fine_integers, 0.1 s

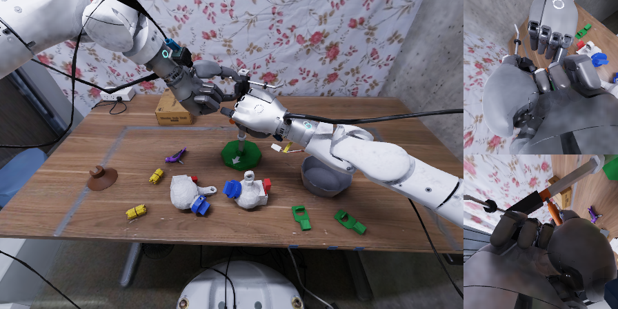R 563 26 199, 74 34 -58, -28 -62 -73, 13, tips -36 -150 232, -37 -174 233, -13 -138 139, 5 -143 129, 24 -148 124. L 586 13 284, 11 -99 -8, -7 7 -100, 22, tips -54 152 224, -54 183 224, -25 148 130, -6 152 122, 12 163 111. Camera 111 24 538, 69 1 -73, 0 -100 -1
56344,2561,19935,-22069,7735,-8651,1346,-3561,-15012,23193,-3743,-17373,23331,-1280,-13835,13916,505,-14339,12925,2419,-14843,12353,58552,1317,28412,-1899,22755,-21060,2203,-5392,15209,22350,-5416,18327,22425,-2487,14777,12997,-578,15220,12230,1250,16275,11099

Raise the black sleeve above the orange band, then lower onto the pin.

56974,2295,20034,-22036,7753,-8668,0,-3590,-14955,23221,-3732,-17343,23319,-1281,-13836,13915,504,-14340,12925,2419,-14842,12353,58552,1323,28389,-1909,22727,-21067,0,-5388,15193,22359,-5413,18321,22423,-2487,14777,12997,-577,15220,12230,1250,16276,11099
